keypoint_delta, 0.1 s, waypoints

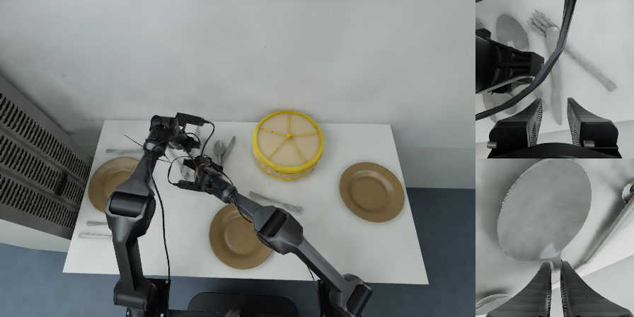R -160 968 458, -25 71 66, -93 -37 5, 5. L -208 894 476, 6 98 21, -97 0 26, 30. Camera 990, -2 90 43, 100 2 0

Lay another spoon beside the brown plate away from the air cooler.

R499500500497498501507502501 L502527508491502491501501493
